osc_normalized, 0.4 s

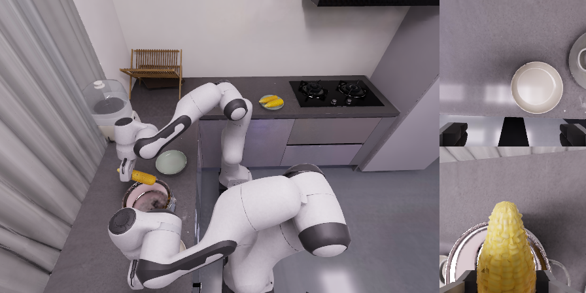R 500 -91 269, 13 22 -97, 7 -98 -21, 40. L 333 303 323, 2 2 -100, 1 -100 -2, 78. Camera 95 530 1119, -2 -68 -74, -100 3 0

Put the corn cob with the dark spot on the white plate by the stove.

[-0.084, -0.733, 0.026, -0.116, 0.124, -0.023, 1.00, 0.000, 0.000, 0.000, 0.000, 0.000, 0.000, -1.00]
